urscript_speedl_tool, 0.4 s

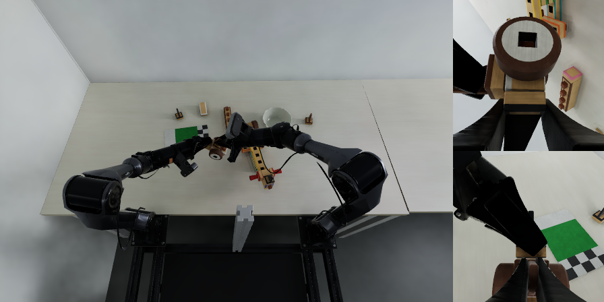R -28 723 436, -84 50 20, 24 2 97, 5. L -78 749 446, 77 37 52, -48 87 10, 31. Camera 934, 0 88 48, 100 0 0

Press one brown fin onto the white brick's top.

speedl(in_tool([0.000, -0.002, 0.000, 0.00, 0.00, 0.00]), a=5) # right
rq_move(255) # right
speedl(in_tool([0.001, -0.006, 0.000, 0.01, 0.00, -0.01]), a=5) # left
rq_move(255) # left
